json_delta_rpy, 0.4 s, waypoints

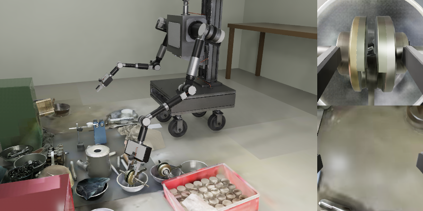R 700 -431 286, 72 -2 -69, -2 -100 0, 82. L 673 663 110, 36 21 -91, 49 -87 0, 52. Base. Camera 991 2009 1007, -31 -89 -34, -94 33 0

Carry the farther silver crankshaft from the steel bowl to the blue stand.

{"right": {"position": {"x": 0.0, "y": -0.2, "z": 0.0}, "rotation": {"roll": -0.1, "pitch": 0.0, "yaw": 0.0}}, "left": {"position": {"x": 3.8, "y": -0.3, "z": -2.2}, "rotation": {"roll": 0.0, "pitch": -0.3, "yaw": -0.7}, "grip": 0.60}}
